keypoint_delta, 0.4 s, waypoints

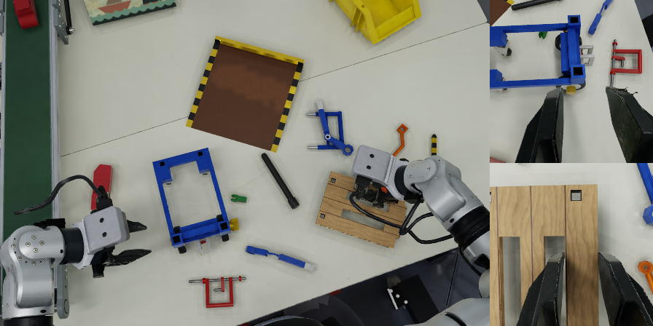R 205 911 280, -49 86 17, 32 0 95, 25. L -157 814 166, 74 64 20, 27 -1 -96, 33. Camera 947, 0 94 34, 100 0 0

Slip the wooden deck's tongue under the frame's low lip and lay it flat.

R500491501504499523488499476 L500500500502500496499500504
